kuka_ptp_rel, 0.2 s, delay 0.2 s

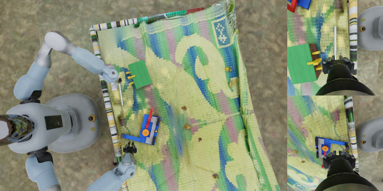R joints 78 45 -128 93 -109 19 48, 497 -254 158, 10 33 -94, -95 31 0, 16. L joints -53 -49 99 -94 -35 36 57, 479 211 66, 0 0 -100, -100 7 0, 22. Camera 634 -57 1429, 2 9 -100, 97 -22 0

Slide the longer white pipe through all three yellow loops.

R: GRIP(14.9)
L: PTP_REL {A1 0.85, A2 -0.24, A3 -0.03, A4 0.40, A5 -0.01, A6 -0.13, A7 -0.78}
L: GRIP(23.2)
